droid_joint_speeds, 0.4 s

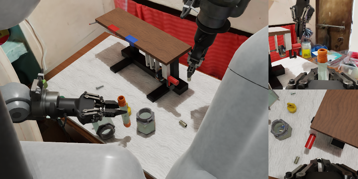R joints 90 68 -146 95 93 -15 -51, 490 -220 179, 8 24 -97, 95 -32 -1, 11. L joints 154 29 -95 -115 -68 -11 20, 380 -40 152, 15 -97 -21, -99 -15 1, 20. Camera -123 -199 736, 69 16 -70, 12 -99 -12

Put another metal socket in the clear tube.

[0.13, 0.02, 0.17, 0.16, -0.13, 0.04, -0.09, 1.00, 0.00, 0.00, 0.00, 0.00, 0.00, 0.00, 0.00, 0.92]
